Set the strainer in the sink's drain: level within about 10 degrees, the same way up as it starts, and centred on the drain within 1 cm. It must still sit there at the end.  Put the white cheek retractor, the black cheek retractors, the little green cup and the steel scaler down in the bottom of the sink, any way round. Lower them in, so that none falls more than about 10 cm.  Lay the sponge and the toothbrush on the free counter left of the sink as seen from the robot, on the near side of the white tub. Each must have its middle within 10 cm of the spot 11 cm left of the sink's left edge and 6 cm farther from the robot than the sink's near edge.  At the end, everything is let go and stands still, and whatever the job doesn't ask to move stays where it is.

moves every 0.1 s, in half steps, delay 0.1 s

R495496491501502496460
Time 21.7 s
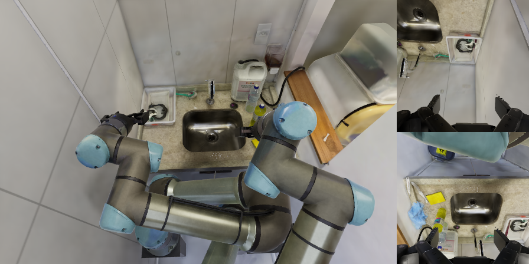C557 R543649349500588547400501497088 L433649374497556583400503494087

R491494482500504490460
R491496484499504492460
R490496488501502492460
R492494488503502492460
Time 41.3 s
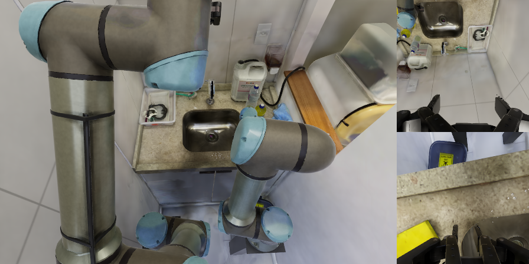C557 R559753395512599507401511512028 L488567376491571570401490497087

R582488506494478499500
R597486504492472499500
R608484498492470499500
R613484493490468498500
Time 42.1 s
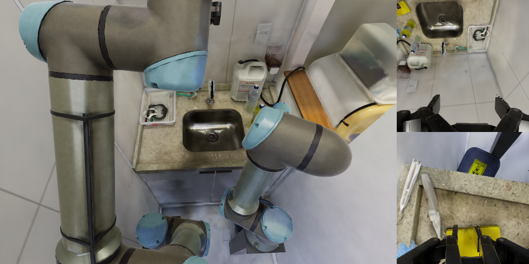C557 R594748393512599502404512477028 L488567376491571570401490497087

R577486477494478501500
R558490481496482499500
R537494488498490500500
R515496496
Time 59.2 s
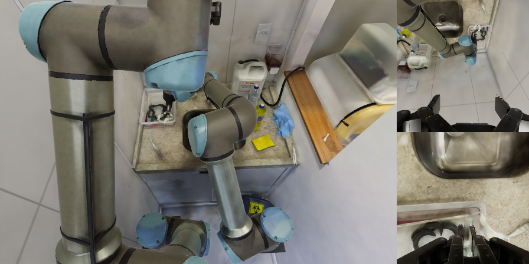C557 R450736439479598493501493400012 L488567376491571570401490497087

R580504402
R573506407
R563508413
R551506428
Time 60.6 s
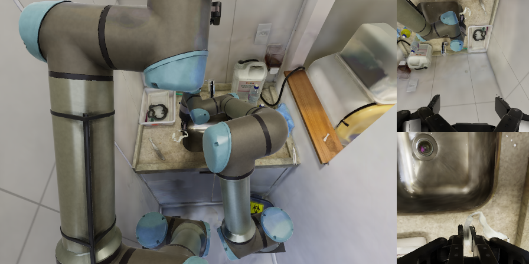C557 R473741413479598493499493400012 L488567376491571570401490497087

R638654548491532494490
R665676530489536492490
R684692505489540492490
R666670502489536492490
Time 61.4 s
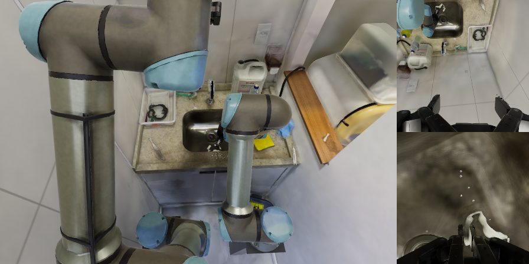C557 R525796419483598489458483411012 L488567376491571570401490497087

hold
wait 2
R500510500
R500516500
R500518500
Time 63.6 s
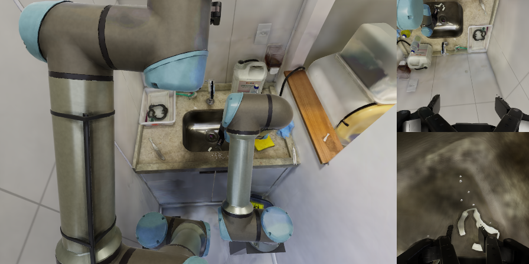C557 R526795419483598489457483411043 L488567376491571570401490497087

hold
R508484499500504498500
R535446496502516490500
R571396488506532479500
R602354475509546469500
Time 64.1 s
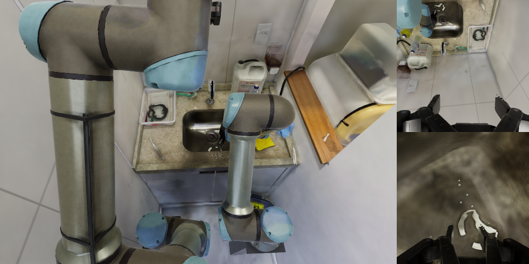C557 R530790418486599491451485414043 L488567376491571570401490497087

R617334457514554464500
R620334441516558464500
R609352433518556467500
R588382438515548472500
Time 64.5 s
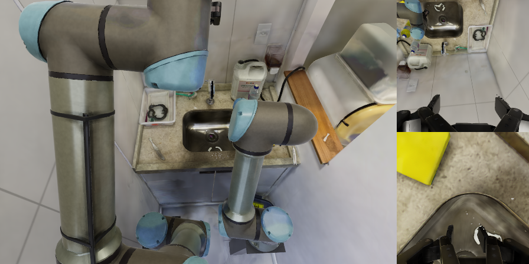C557 R550761410507600500425505434043 L488567376491571570401490497087

R556424455511530482500
R526466478505514493500
R505492495
hold
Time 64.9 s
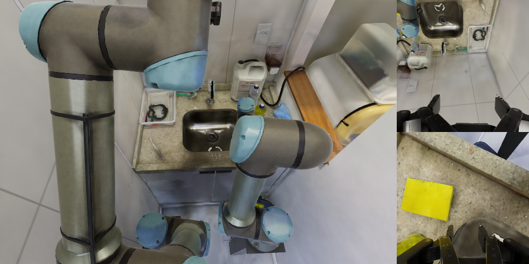C557 R560748403518598504415517449043 L488567376491571570401490497087

hold
hold
R527502498501506496500
R599506490507524485500
R690508469513546472500
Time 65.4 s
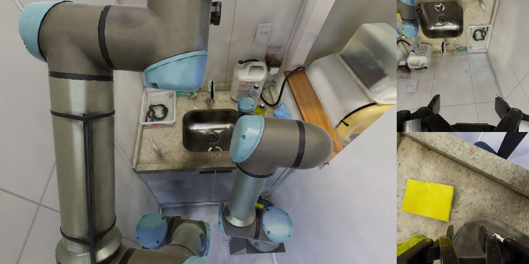C557 R563748403519598505414519452043 L488567376491571570401490497087

R750506437519564461500
R757496406517570458500
R717488391515564462500
R643488413508544475500
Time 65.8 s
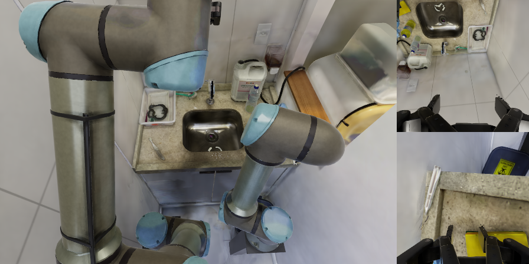C557 R604748391543590503410543489043 L488567376491571570401490497087

R565494454504520489500
R516500489
hold
hold
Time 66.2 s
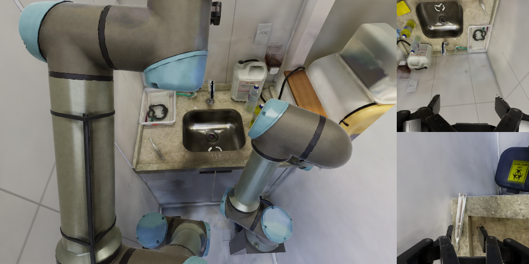C557 R617747383550587499413550503043 L488567376491571570401490497087

hold
R506510499
R510518500
R516526501
R514526500
R516526501
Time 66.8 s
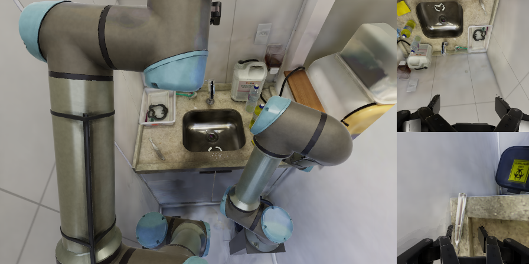C557 R619750383550587499413550503043 L488567376491571570401490497087

R516524501
R512516500
R508512501
R506510501
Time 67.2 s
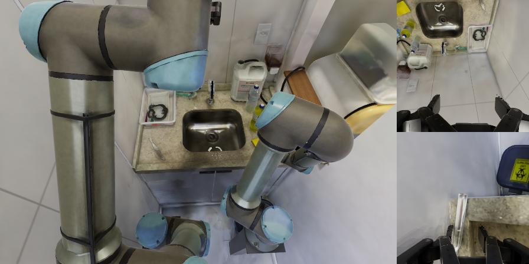C557 R621754383550587499413550503043 L488567376491571570401490497087

R504514501
R502512500
R494508499
R490504500
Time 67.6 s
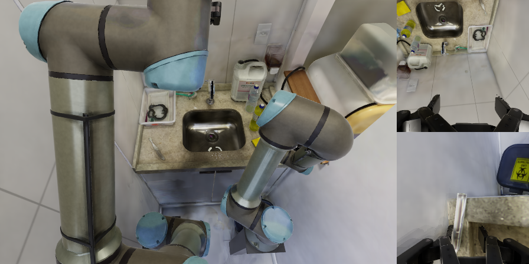C557 R622756383550587499413550503043 L488567376491571570401490497087

R486500500
R486500500
R488498498
R492498499
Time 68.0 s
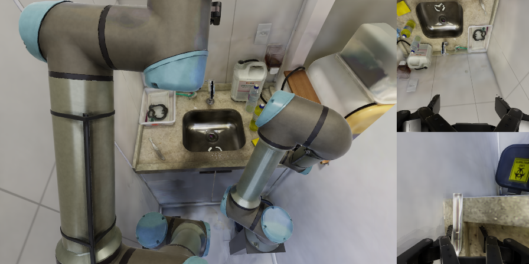C557 R619756383550587499413550503043 L488567376491571570401490497087

R498490500
R500484500
R504478501499506504485
R506476501500514510485
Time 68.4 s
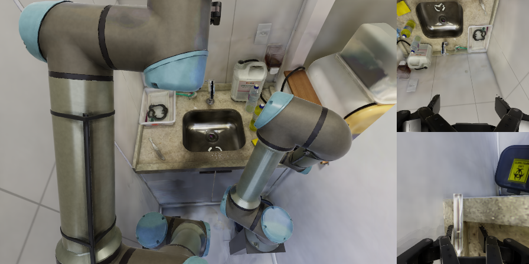C557 R619755383549587498413549503043 L488567376491571570401490497087

R506474501501518516485
R506474501503518517500
R504484501502510511500
R504492503502506502500
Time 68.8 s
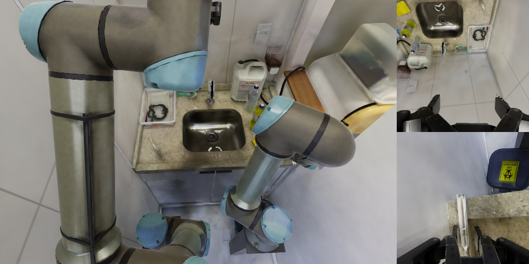C557 R620751383541591495410541512028 L488567376491571570401490497087

hold
hold
hold
hold
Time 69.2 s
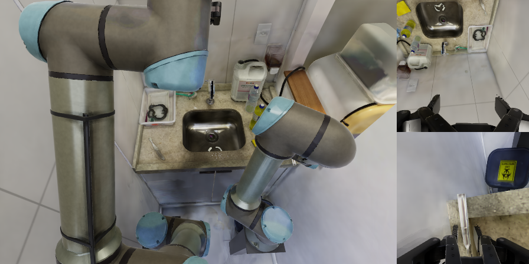C557 R620750383541591494410541513028 L488567376491571570401490497087

R502504498500492500500
R503508496500484500500
R503514494500480502500
R505512497500484500500
R505514497500490500500
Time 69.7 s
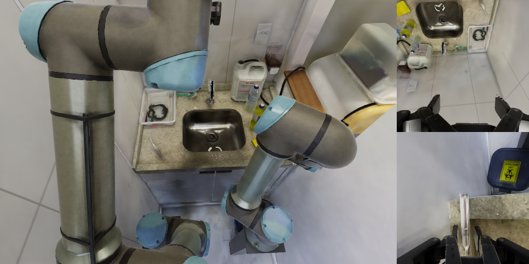C557 R620752383541591498409541505028 L488567376491571570401490497087

R505514497
R505514497
R506512499
R502508498500500502472
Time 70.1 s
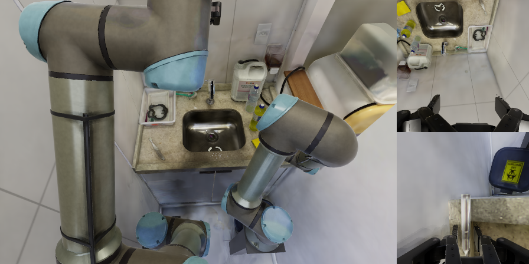C557 R621754383541591499409541502028 L488567376491571570401490497087

R500504500500500502472
R500500500500500500472
R502500500500500500485
R500500500500500500485
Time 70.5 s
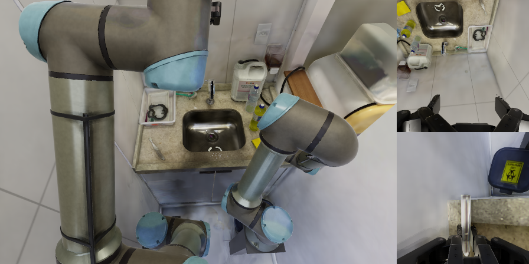C557 R622755383541591499409541502015 L488567376491571570401490497087

R498502498500500500485
R500500500
hold
hold
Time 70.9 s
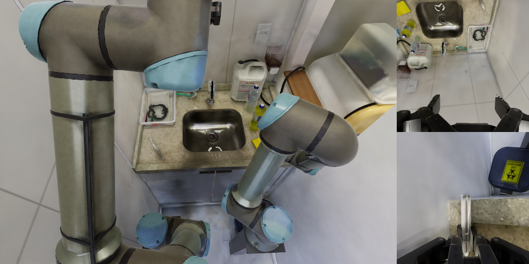C557 R622755383541591499409541502015 L488567376491571570401490497087

hold
R496492499
R490484500
R488476500
R486476500
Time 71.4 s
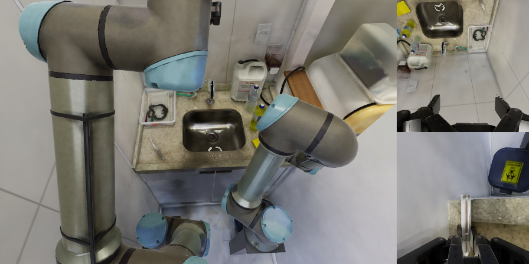C557 R621753383541591499409541502015 L488567376491571570401490497087

R488474500
R486476500
R492484499
R498492500
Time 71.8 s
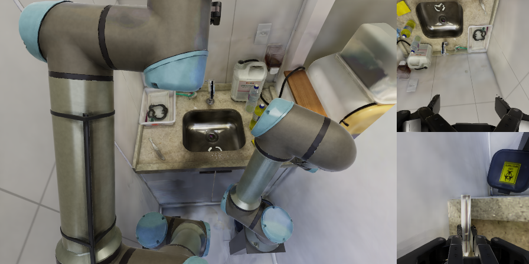C557 R618749382541591499409541502015 L488567376491571570401490497087

hold
hold
R488498510498496502490
R452496534495486503490
R397490568493470507490
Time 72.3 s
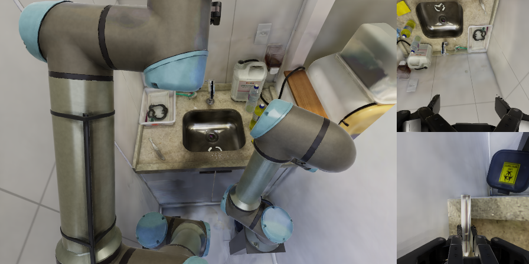C557 R617748383540592499408540500015 L488567376491571570401490497087

R343486589490456509490
R302480592488446510490
R275476579486442510490
R271472556486444510490
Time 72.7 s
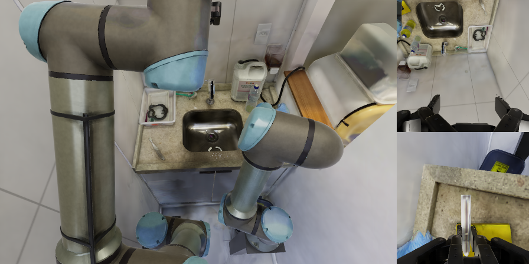C557 R588746398535594503410535473015 L488567376491571570401490497087

R287472533486448508490
R325474513489458504490
R384482503493472503490
R447490501498488502490
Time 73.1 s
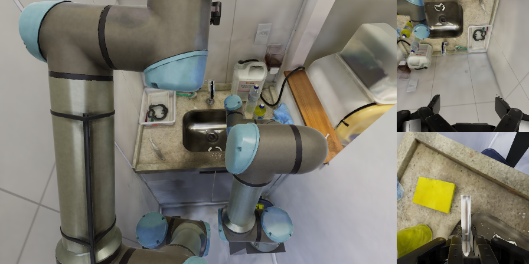C557 R552741404530595505422528444015 L488567376491571570401490497087

R486498502
hold
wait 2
R497510508
R493540527
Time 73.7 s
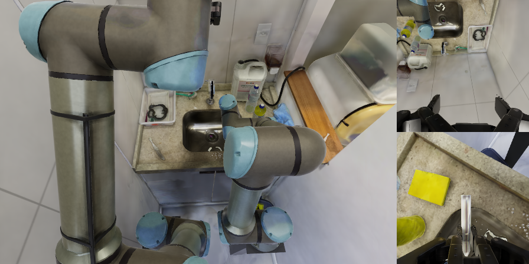C557 R548741404529596506423527442015 L488567376491571570401490497087

R487582553498496500490
R482626572498494502490
R477660577498492502490
R474684569498492502490
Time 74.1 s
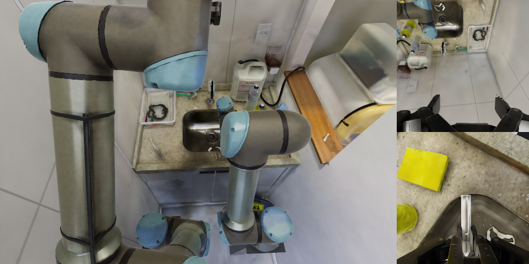C557 R546757413529596506425526440015 L488567376491571570401490497087

R473694552498492502490
R476682532498492502490
R483650517498494502490
R489598506
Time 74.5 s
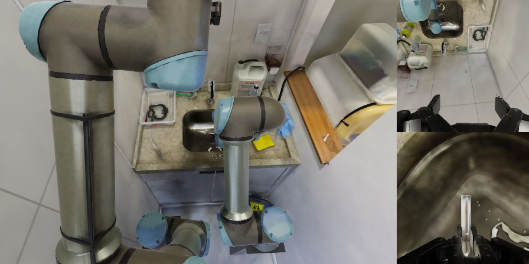C557 R542790422527596506427525436015 L488567376491571570401490497087

R496546501
R498512500
hold
hold
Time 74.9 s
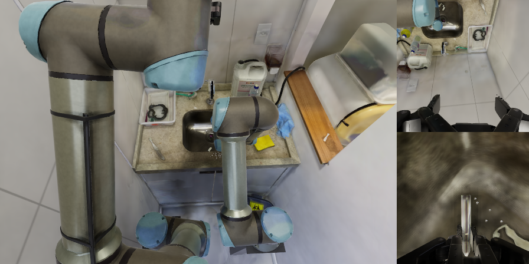C557 R541799423527596506428524435015 L488567376491571570401490497087

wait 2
R498510498
R500518498
R500516500
R500514502
R500514502
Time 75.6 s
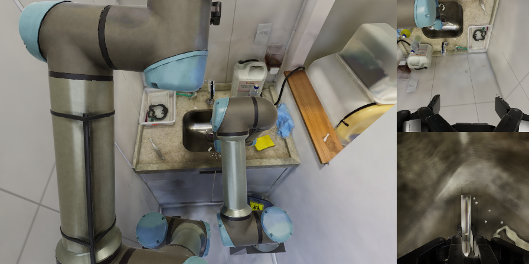C557 R541801423527596506428524435015 L488567376491571570401490497087

R500512500
R500506500500500500514
R500502500500500500511
R500502500500500500511
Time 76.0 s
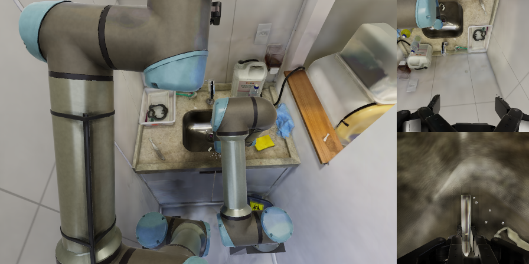C557 R541803423527596506428524435018 L488567376491571570401490497087

R500500500500500500505
R500492500
R500486500
R500478500
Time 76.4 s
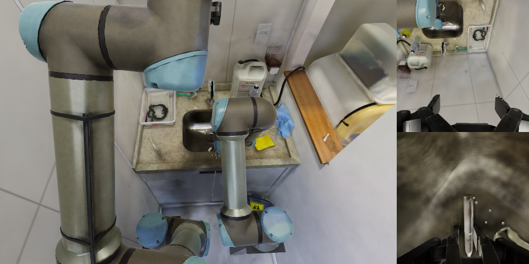C557 R541802423527596506428524435026 L488567376491571570401490497087

R500474500
R500472500500500500540
R500470500500500500540
R500482500500500500540
